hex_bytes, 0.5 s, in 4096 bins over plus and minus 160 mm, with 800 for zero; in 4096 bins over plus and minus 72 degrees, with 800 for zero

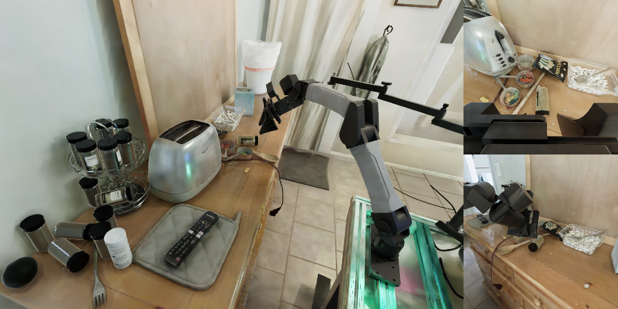R 146 422 876, -82 57 8, 5 -8 100, 68. Camera 511, 2 54 84, 100 -4 0

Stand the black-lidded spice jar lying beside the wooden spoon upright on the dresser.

7AD8179A280B7FC7F915B
